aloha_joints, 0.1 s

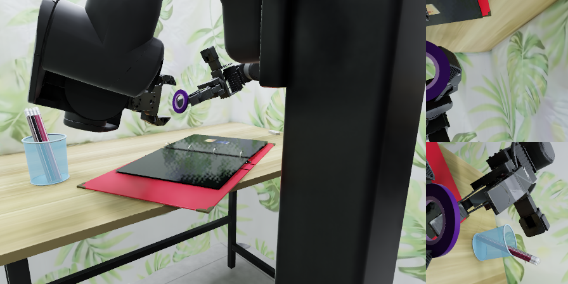R joints -67 -54 111 -97 -64 -17 45, 317 -6 153, -21 94 -27, 95 14 -27, 68. L joints 27 26 -2 -121 94 43 -6, 318 33 166, 55 -83 -14, -6 -20 98, 92. Camera -480 479 269, 78 -58 -24, -60 -80 0
[0.477, 0.453, -0.037, -2.114, 1.643, 0.754, -0.105, 0.85, -1.169, -0.941, 1.933, -1.686, -1.115, -0.304, 0.783, 0.63]

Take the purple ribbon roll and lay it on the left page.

[0.464, 0.433, -0.064, -2.112, 1.627, 0.746, -0.093, 0.85, -1.169, -0.941, 1.933, -1.686, -1.115, -0.304, 0.783, 0.57]
